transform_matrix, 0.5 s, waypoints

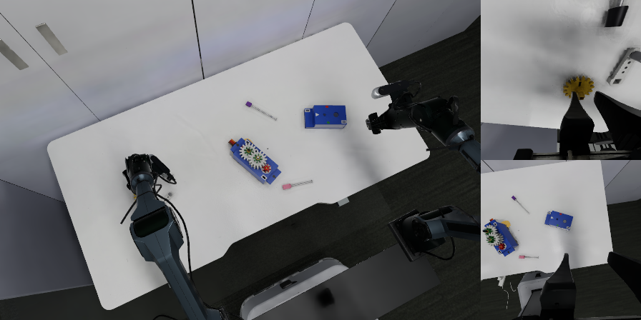R 300 -343 278, 31 -5 -95, -11 -99 2, 70. L 443 364 32, -12 24 -96, -93 -37 2, 33. Camera 132 192 1229, 23 -13 -96, -43 -90 2
right matrix: 0.944 -0.111 0.312 0.300 -0.099 -0.994 -0.052 -0.343 0.316 0.018 -0.949 0.278; gripper: 0.070
left matrix: 0.351 -0.929 -0.117 0.443 -0.898 -0.369 0.239 0.364 -0.266 0.021 -0.964 0.032; gripper: 0.033

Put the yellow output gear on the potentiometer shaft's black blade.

right matrix: 0.944 -0.112 0.311 0.300 -0.100 -0.994 -0.052 -0.343 0.315 0.018 -0.949 0.278; gripper: 0.071
left matrix: 0.366 -0.926 -0.093 0.447 -0.896 -0.377 0.236 0.363 -0.254 -0.003 -0.967 0.032; gripper: 0.032
